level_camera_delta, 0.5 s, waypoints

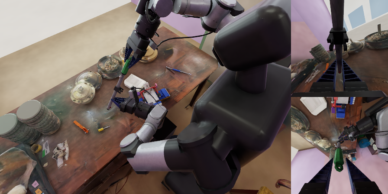R -82 522 516, -42 87 -26, 48 -3 -88, 44. L -181 738 452, -90 0 44, 40 43 81, 18. Camera 910, 0 85 53, 100 0 0

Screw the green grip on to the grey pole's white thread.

R500501502549399530500 L500500500500500500482
